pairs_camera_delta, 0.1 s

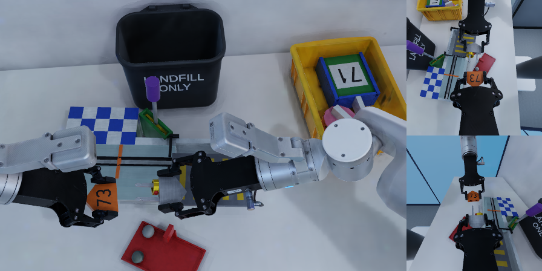R -48 80 644, -93 22 28, -8 -88 46, 46. L -141 88 627, 67 25 70, 16 87 -46, 44. Camera 744, 0 -51 -86

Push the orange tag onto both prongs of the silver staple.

R: position x=+2 y=+1 z=+2 rotation rx=+0.0 ry=+0.3 rz=-1.3 grip=-46 | L: position x=+7 y=-1 z=+1 rotation rx=+0.0 ry=+0.4 rz=+0.8 grip=-44
